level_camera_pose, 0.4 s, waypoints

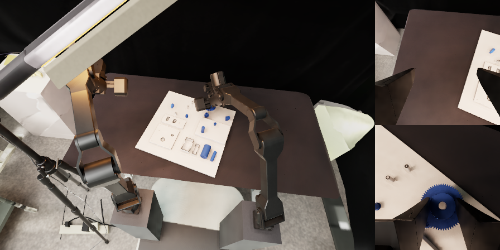R 134 777 658, -17 83 52, 95 0 31, 29. L -282 564 532, -1 81 59, 100 0 1, 79. Camera 848, 2 83 56, 100 -3 0
R534694414483583552595500531029 L430641383499581559600500501079

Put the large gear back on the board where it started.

R543702413486583554597500525000 L430641383499581559600500501080
